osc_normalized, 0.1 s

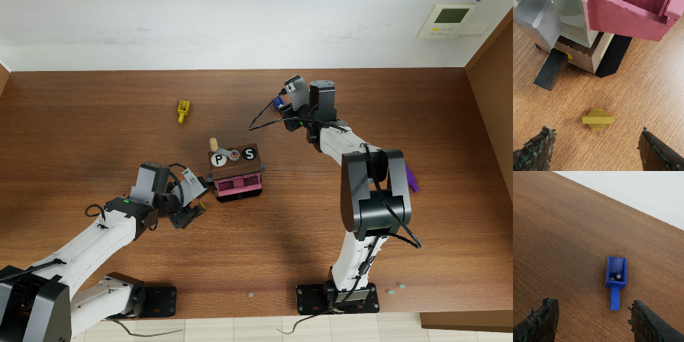R 517 -147 128, 74 38 -55, 50 -86 8, 48. L 243 109 70, 35 -48 -81, -81 -58 -1, 57. Camera -46 -36 878, 43 -2 -90, -2 -100 2

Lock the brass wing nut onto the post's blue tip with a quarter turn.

[0.037, -0.022, -0.060, 0.021, -0.031, -0.022, 0.00, 0.000, 0.000, 0.000, 0.000, 0.000, 0.000, -0.21]
